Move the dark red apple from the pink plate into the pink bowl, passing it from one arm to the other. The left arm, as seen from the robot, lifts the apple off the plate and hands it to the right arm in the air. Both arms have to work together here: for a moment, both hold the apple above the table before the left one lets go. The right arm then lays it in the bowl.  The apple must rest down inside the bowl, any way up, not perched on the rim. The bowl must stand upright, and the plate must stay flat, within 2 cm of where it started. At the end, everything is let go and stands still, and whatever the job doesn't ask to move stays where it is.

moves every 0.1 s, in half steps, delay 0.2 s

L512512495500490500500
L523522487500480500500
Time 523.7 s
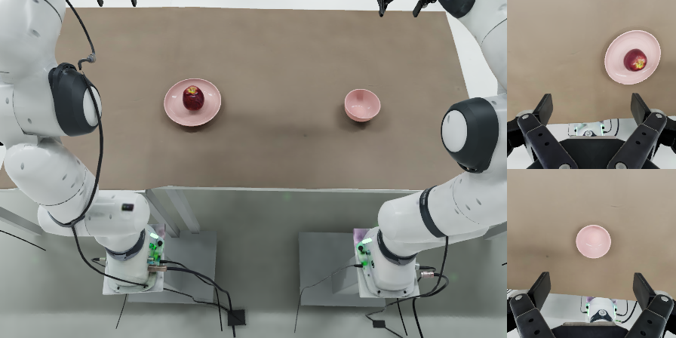C565 R598672440494600495600506504087e610624327 L412673450503599490600496495086e408627340

L544544476501460503500
L562560467503446504500
L578574455504430505500
L586582443504418505500
L581584439504410505500
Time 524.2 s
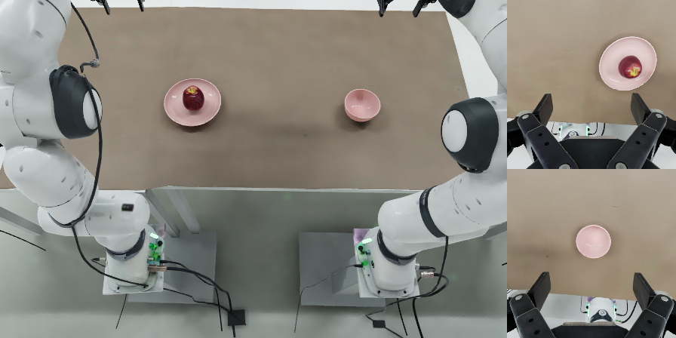C565 R598672440494600495600506504087e610624327 L417679449503599489599498515086e409626338

L572582438506406505500
L563580443506404505500
L559578447507404504500
L554578452507404504500
L553580453507402504500
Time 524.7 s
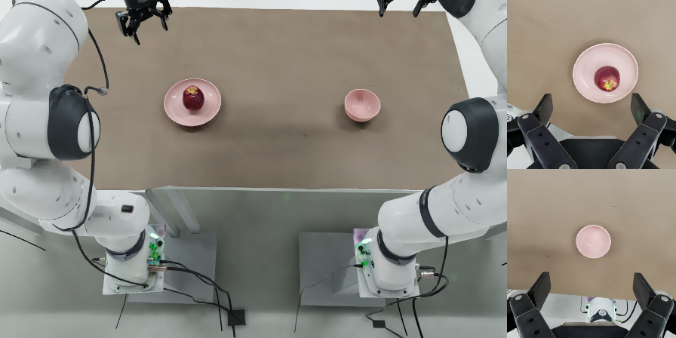C565 R598672440494600495600506504087e610624327 L431695442503600493575502566086e411624329

L552584457504402505500
L551586459504402505500
L548596460504404505500
L546604463507404504500
L537604467507412504500
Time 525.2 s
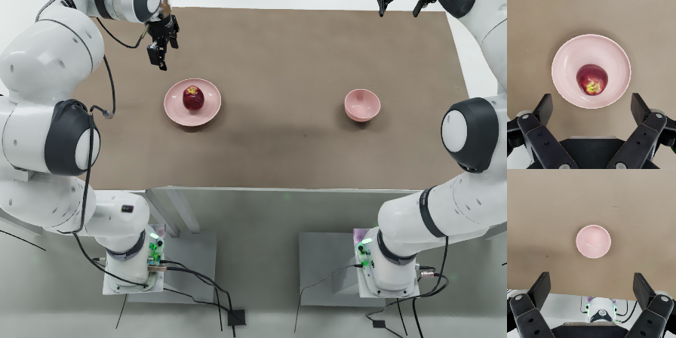C565 R598672440494600495600506504087e610624327 L441711436502600496522504598086e412624323

L529602470505420503500
L516588479505436503500
L508578488504448502500
L502560496504466502500
L501546503502482501500
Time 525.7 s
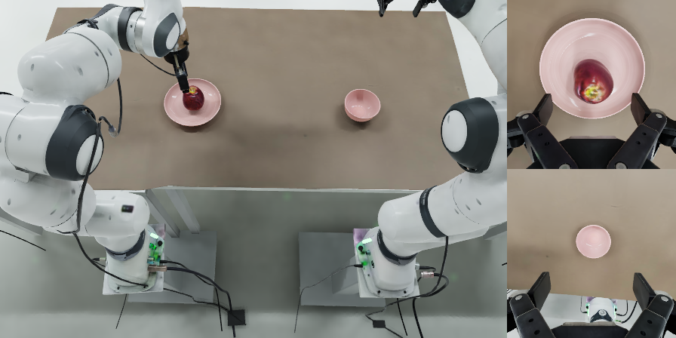C565 R598672440494600495600506504087e610624327 L448730431500600499471502596086e414624323

L500528504502490501500
L500514504504494502500
L502506505
L500504504
L500504504
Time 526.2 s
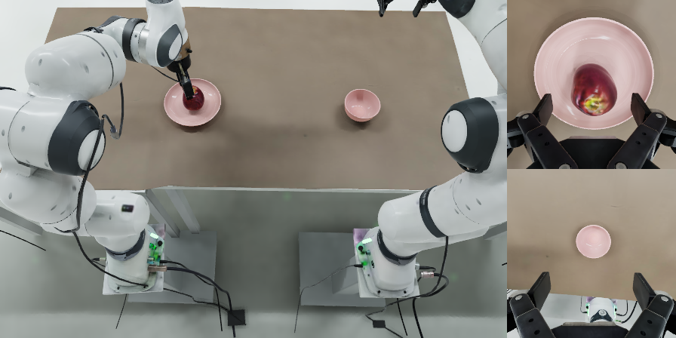C565 R598672440494600495600506504087e610624327 L448736430501600498462502592086e414624326

L498504504
L498504504
L498504504
L498504504
L498504504
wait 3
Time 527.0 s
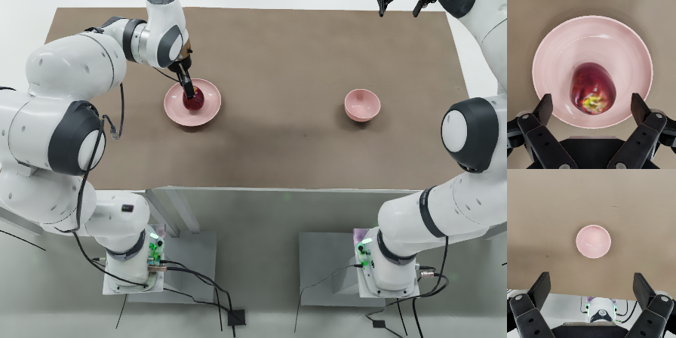C565 R598672440494600495600506504087e610624327 L448737430500600499461501592086e414624326

hold
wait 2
L501512498
L501524498
L501546498
L502564501
